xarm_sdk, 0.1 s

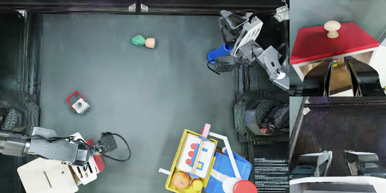R 281 -241 262, 80 53 -26, 21 15 97, 22. L -147 183 73, -27 3 -96, -87 -44 23, 18. Camera -7 3 835, 11 -4 -99, -1 -100 4
right.set_servo_cartesian([281.1, -241.3, 262.2, 105.0, 0.6, 123.7])
right.set_gripper_position(283)
left.set_servo_cartesian([-147.1, 182.5, 73.4, 166.6, 8.0, -65.0])
left.set_gripper_position(234)

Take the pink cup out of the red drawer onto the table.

right.set_servo_cartesian([281.1, -241.4, 262.0, 105.0, 0.6, 123.7])
right.set_gripper_position(286)
left.set_servo_cartesian([-149.6, 183.1, 65.0, 166.9, 8.3, -65.1])
left.set_gripper_position(221)
